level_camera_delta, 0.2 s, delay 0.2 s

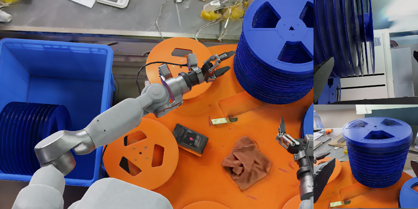R 412 1169 449, 4 27 96, 100 3 -5, 100. L 254 1266 695, 89 0 45, 0 -100 0, 100. Camera 1567, 0 92 39, 100 0 0

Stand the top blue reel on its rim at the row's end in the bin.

L531500524500500500433
